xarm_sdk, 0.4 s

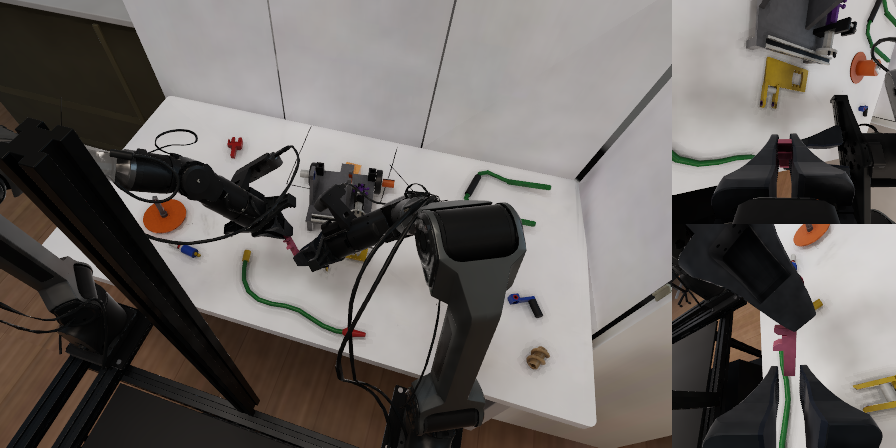R 208 -18 119, -23 77 -60, 87 -12 -49, 19. L 236 25 149, 26 -54 -80, 21 -77 60, 9. Camera -159 -195 799, 55 16 -82, 29 -96 0
right.set_servo_cartesian([207.7, -18.3, 118.7, -140.9, -39.7, 54.5])
right.set_gripper_position(162)
left.set_servo_cartesian([236.3, 25.2, 148.7, 143.3, -4.8, 18.9])
left.set_gripper_position(76)

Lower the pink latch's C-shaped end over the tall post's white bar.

right.set_servo_cartesian([213.0, -34.3, 130.8, -141.0, -39.7, 54.5])
right.set_gripper_position(152)
left.set_servo_cartesian([236.3, 25.0, 148.9, 143.3, -4.7, 19.0])
left.set_gripper_position(0)
